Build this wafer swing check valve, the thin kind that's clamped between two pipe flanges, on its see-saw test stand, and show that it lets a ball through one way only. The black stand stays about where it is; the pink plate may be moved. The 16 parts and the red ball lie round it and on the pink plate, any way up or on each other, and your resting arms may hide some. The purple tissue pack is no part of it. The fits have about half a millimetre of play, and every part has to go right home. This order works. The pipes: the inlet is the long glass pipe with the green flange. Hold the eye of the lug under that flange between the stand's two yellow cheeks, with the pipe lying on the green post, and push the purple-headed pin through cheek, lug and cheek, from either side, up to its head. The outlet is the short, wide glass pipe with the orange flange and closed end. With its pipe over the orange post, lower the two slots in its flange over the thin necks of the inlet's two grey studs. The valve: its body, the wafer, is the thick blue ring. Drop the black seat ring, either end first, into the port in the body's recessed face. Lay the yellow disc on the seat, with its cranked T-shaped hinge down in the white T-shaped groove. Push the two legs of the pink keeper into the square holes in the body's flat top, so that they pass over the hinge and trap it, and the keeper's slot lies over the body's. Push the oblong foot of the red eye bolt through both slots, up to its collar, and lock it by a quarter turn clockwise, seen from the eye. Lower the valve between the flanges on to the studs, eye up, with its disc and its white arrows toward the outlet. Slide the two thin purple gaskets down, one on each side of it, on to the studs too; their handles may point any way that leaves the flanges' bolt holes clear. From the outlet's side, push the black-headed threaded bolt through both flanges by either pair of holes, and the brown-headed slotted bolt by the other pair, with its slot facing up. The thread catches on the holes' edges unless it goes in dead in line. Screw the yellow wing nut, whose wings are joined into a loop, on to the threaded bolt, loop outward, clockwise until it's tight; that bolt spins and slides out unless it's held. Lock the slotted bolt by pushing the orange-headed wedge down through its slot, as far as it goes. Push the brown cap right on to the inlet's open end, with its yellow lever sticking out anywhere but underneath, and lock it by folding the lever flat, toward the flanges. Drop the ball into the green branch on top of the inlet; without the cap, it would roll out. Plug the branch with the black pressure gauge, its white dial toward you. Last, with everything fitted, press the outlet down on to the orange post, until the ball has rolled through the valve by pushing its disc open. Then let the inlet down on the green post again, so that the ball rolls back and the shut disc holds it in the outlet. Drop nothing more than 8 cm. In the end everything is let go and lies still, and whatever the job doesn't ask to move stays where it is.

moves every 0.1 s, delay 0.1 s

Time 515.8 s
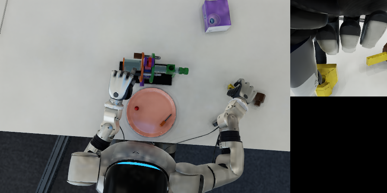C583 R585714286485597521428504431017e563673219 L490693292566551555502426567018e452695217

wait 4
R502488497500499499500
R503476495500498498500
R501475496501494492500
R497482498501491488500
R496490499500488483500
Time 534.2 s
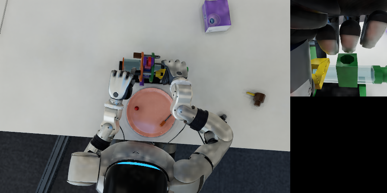C583 R514692294470595488496486401036e554669243 L490693292566551555502425567018e452695217

R501501500461499505490
R501501500474500504490
R502501499486501503490 L502500500
R500500499496502503490
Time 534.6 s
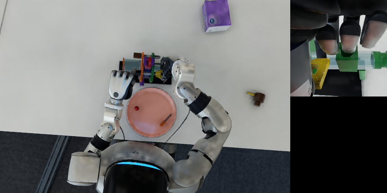C583 R514692295469583454500451413036e551662250 L490693292566551555502425567018e452695217

R500500499497502503490
R500499499498502503490
R500499499498502502490
R500499499498502502490
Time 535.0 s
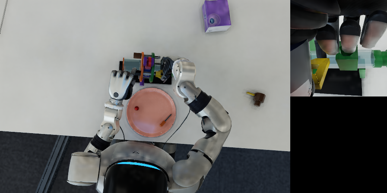C583 R514693295468582453500450413036e551662250 L490693292566551555502425567018e452695217

hold
hold
hold
hold
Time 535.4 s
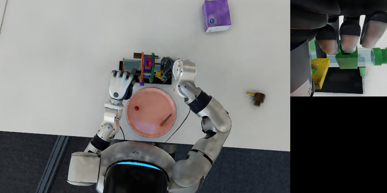C583 R514693295466581452499449414036e551662250 L490693292566551555502425567018e452695217

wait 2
R500499500500500500522
R500499500501500500522
R499499500501500500519
R502499504503501499500
R503499505502501499500
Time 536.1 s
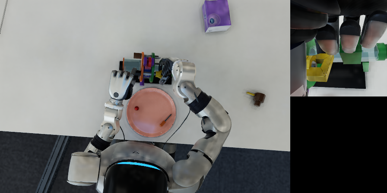C583 R513693293466579450501447415051e551662250 L490693292566551555502425567018e452695217

R503500504
R502500503
R502499502515501501500
R503500501528502503500
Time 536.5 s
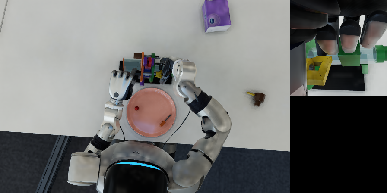C583 R514693294465582454500451413051e552664248 L490693292566551555502425567018e452695217

R503498499538501505500
R501495502541501505500
R500492503542501505500
R499492503542500505500
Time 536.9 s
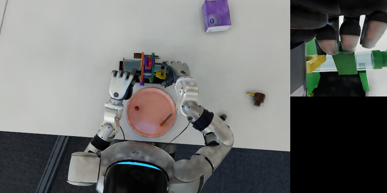C583 R515695293460591488499486401051e556672238 L490693292566551555502425567018e452695217

R499492503542499505500
R499492502542499504500
R497493501542499505500
R496496500541500505500
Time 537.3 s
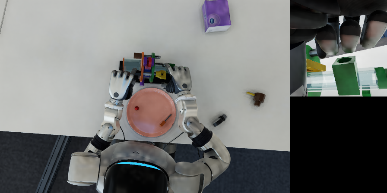C583 R516693293455583532496534406051e556681224 L490693292566551555502425567018e452695217

R496498499538499505496
R495499498535499505500
R495502497532499504483
R494505495530499505484
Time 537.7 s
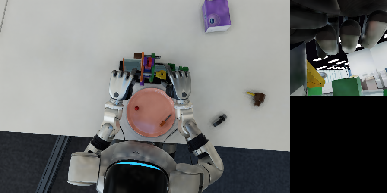C583 R516691294452557567491573432047e552685218 L490693292566551555502425567018e452695217

R495507494518498503493
R495506494507498501500
R495504495500498500466
R495504496499498501466
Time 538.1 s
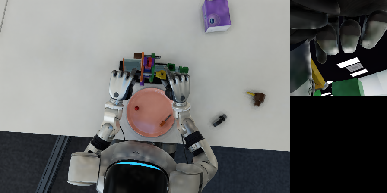C583 R516692293451540578490586450022e549687219 L490693292566551555502425567018e452695217

R496504496499498501493
R496502496
R496501497
R496501497
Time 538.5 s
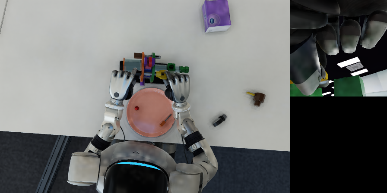C583 R516692293452540578490586450006e549687219 L491693292566551555502426567018e452695217

R496501497
R496501498
R497501498
R498500499
R498500499
R498500499
R498500499
R498500499
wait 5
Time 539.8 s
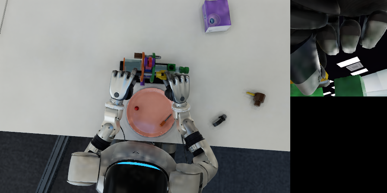C583 R516692293451540578490586449006e549687218 L491693292566551555502426567018e452695217

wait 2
R497500500
R496500501
R495500500
R495500500
R496500499487499500497
R495500499474497501497
R495499499465496502497
R496500500463496503497
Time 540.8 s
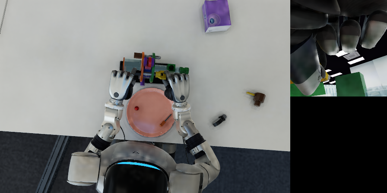C583 R515692293450553569490575435006e551686218 L490693292566551556501426567018e452695217

R496500499462496503497
R496500499462497503497
R497499499462497503497 L502499500
R497499499462497504497 L502499500
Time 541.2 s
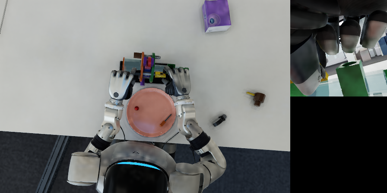C583 R515692294448576538492541409006e554683221 L490693292565551556501426567018e452695217

R497500498461497505497 L502499500
R498500498462498505497 L502499500
R498500498462498504497 L502499500
R498500498462498504497 L502499500
